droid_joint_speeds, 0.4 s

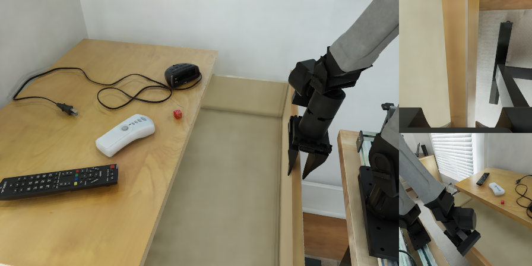R joints -53 91 28 -22 -7 35, 145 -114 -58, 16 0 -99, -99 -5 -16, 31. Camera 224 441 476, 20 -75 -63, -97 -25 0

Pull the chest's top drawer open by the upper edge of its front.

[-0.01, 0.00, 0.00, 0.00, -0.01, -0.01, 0.59]
